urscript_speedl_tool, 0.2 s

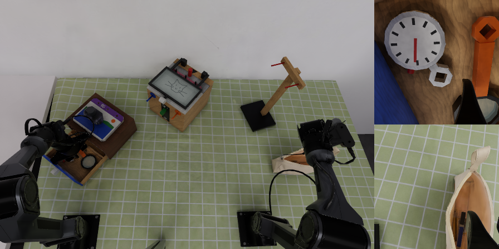R 490 672 247, 58 81 10, 17 0 -98, 22. L -340 807 268, 2 99 13, 72 -11 69, 30. Camera 851, 7 90 44, 100 -7 0

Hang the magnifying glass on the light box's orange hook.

speedl(in_tool([0.000, 0.000, 0.000, 0.00, 0.00, 0.00]), a=5) # right
rq_move(195) # right
speedl(in_tool([-0.004, -0.007, 0.038, 0.00, 0.00, 0.00]), a=5) # left
rq_move(181) # left
